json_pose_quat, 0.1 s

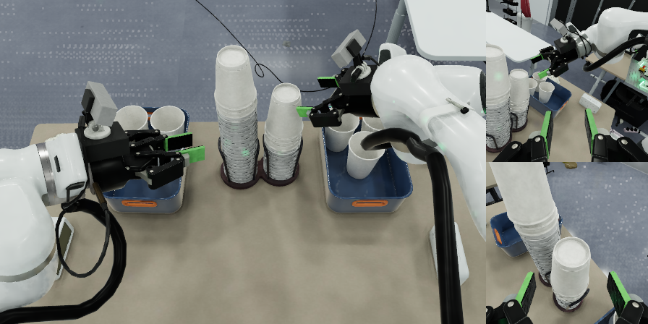R 647 -132 318, 47 73 -51, 84 -54 0, 89. L 426 85 455, 41 -88 -26, -82 -48 33, 44. Camera 0 -4 1058, 55 1 -83, 0 -100 -2
{"right": {"position": [0.647, -0.132, 0.318], "rotation": [0.239, -0.762, -0.414, -0.436], "gripper": 0.089}, "left": {"position": [0.426, 0.085, 0.455], "rotation": [0.410, 0.732, -0.304, 0.451], "gripper": 0.044}}

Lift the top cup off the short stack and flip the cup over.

{"right": {"position": [0.648, -0.131, 0.317], "rotation": [0.239, -0.762, -0.414, -0.437]}}
